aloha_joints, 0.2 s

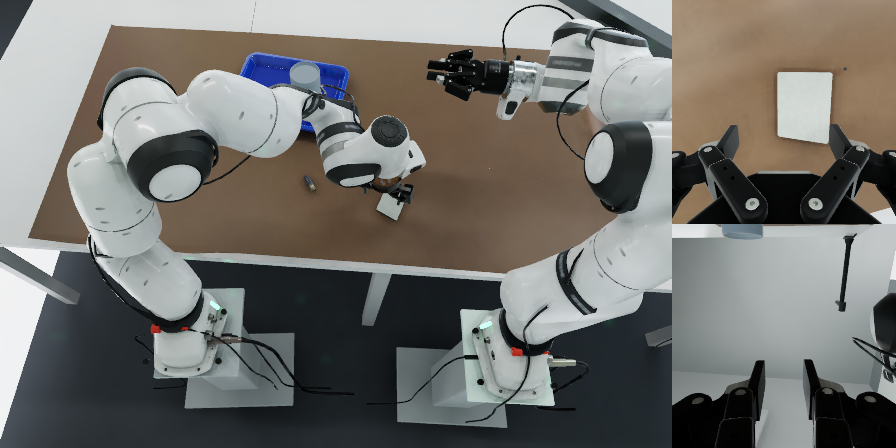R joints 6 -3 -9 -135 93 92 46, 495 -154 309, 9 100 0, -100 9 -1, 30. L joints -39 10 -24 -130 20 146 -56, 304 -71 50, 15 -7 -99, -34 -94 1, 87. Camera -293 27 1073, 44 2 -90, 6 -100 1
[-0.678, 0.175, -0.420, -2.267, 0.353, 2.556, -0.969, 1.00, 0.108, -0.047, -0.148, -2.359, 1.618, 1.605, 0.804, 0.35]

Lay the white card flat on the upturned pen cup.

[-0.665, 0.359, -0.444, -2.046, 0.256, 2.380, -0.859, 1.00, 0.108, -0.047, -0.148, -2.359, 1.618, 1.605, 0.804, 0.35]
